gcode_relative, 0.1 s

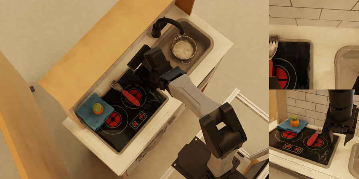R 388 -115 108, 52 -6 -85, 2 -100 8, 40. Camera 137 269 1481, 19 -22 -96, -75 -66 0

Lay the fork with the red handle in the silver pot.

G91 G1 X0.8 Y7.6 Z0.1 A0.2 B0.1 C0.0 S39.3
